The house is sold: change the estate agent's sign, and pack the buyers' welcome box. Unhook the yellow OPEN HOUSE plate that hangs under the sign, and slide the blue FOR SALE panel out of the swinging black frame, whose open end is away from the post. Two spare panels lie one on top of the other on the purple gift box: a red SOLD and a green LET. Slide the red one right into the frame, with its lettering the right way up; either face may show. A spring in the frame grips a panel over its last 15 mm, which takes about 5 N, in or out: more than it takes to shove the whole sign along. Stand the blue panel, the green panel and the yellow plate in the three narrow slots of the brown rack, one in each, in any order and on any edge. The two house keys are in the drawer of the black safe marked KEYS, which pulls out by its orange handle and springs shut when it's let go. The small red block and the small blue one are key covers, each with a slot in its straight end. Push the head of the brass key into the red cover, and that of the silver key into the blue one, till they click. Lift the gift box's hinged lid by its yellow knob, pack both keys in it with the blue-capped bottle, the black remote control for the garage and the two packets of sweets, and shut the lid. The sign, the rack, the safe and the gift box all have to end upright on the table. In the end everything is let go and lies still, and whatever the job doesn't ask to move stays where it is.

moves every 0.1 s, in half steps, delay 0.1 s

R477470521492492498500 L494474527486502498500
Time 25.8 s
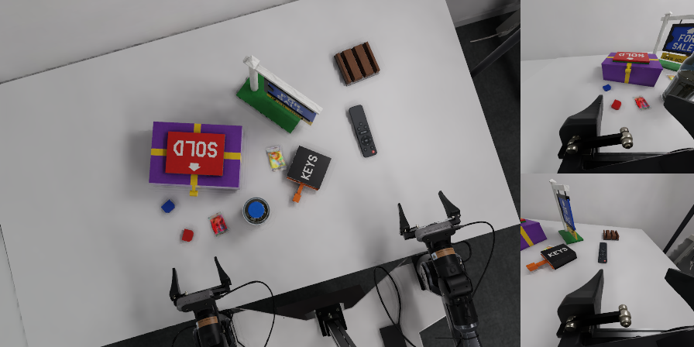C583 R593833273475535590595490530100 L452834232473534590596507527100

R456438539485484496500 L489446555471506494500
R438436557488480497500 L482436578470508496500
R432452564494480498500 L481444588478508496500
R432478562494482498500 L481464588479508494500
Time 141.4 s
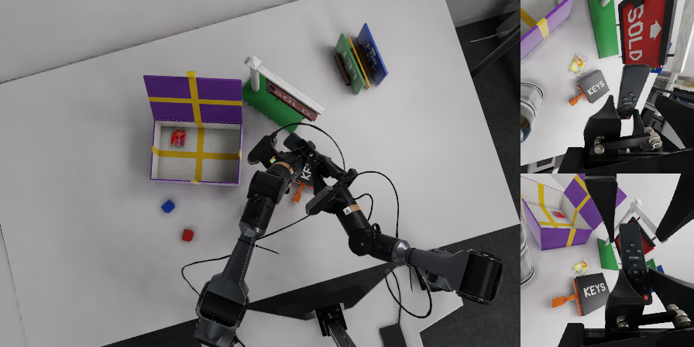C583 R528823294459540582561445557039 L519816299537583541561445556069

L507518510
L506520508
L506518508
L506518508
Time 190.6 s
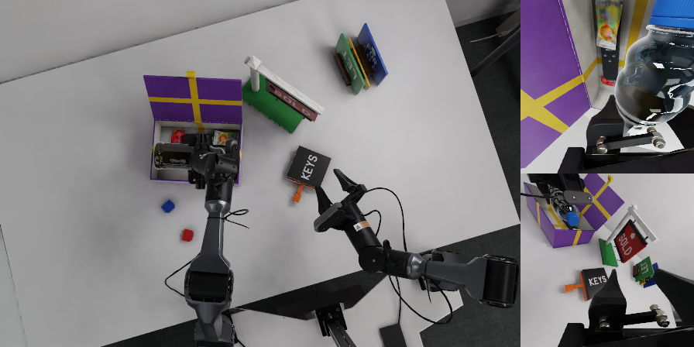C583 R533818284458539582561445558061 L448841300458588523496523403066

L492478514
L493472510
L492470506
L493466504506500502490
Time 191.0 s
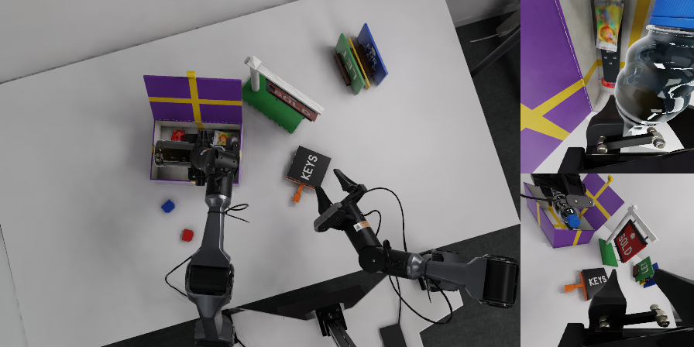C583 R533818284458539582561445558061 L448842302458588521495521402066

L493466504506500502490
L493468504506500502490
L495472505506498500490
L495476503
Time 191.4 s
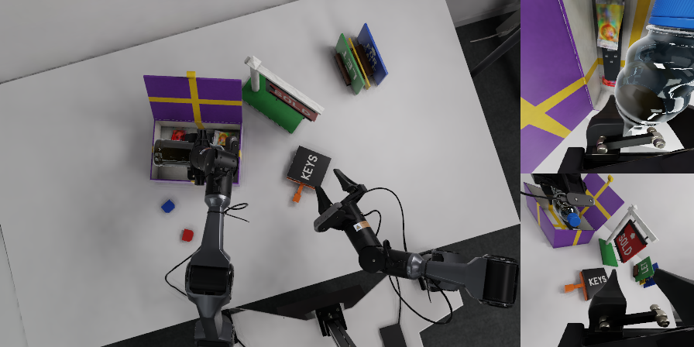C583 R533818284458539582561445558061 L447841302458588522495521402066

L498484501
L500492500
hold
hold
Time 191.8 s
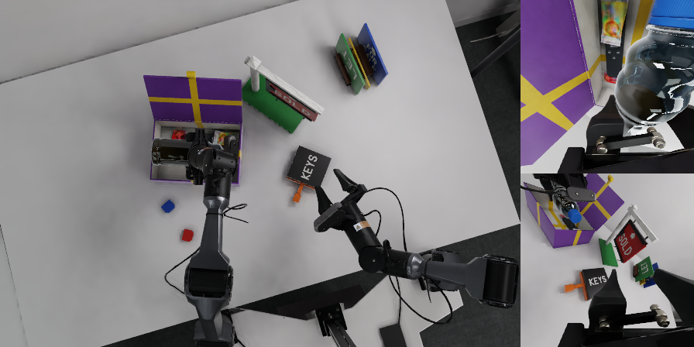C583 R533818284458539582561445558061 L447838302458588523495523403066

hold
L502528501494500500490
L502552501490500499490
L500554500490500499490
L501558498488502499490
L501554498488502499490
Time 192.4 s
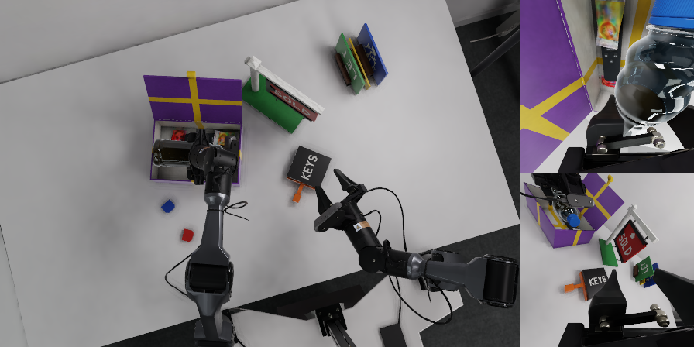C583 R533818284458539582561445558061 L447844302458589519496518402066

L502552501490502499490
L502546501492502500490
L501538502492502500490
L501534502494500498490
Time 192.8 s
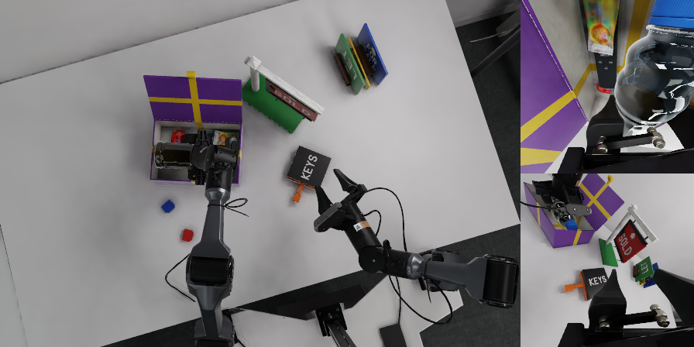C583 R533818284458539582561445558061 L447849301458590515496514401066

L501532502494500498490
L501530502
L501528504494500498490
L501528504
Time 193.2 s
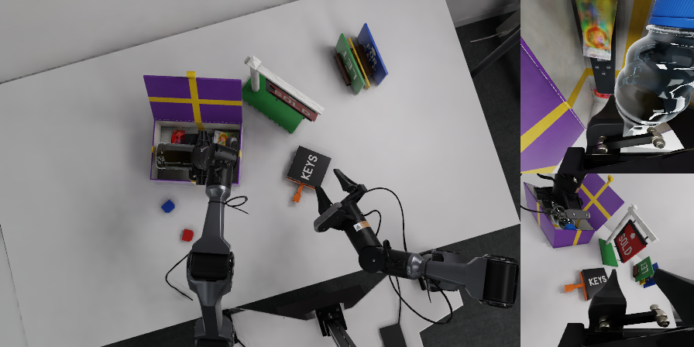C583 R533818284458539582561445558061 L447853301458590512496511401066

L501522502
L499516502
L500512500
L500512500
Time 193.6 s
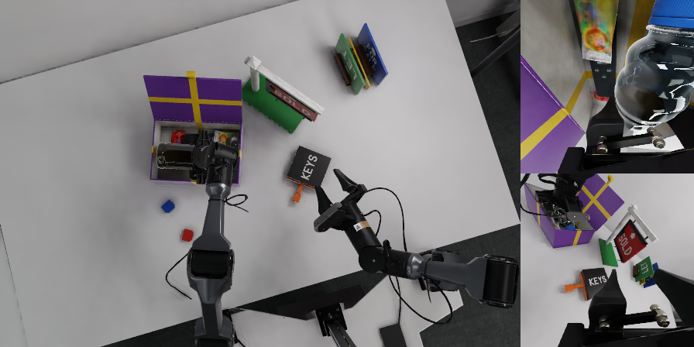C583 R533818284458539582561445558061 L447854301459590511496510401066

L500512500
L502512501
L502510501
L502508501
L500504500
hold
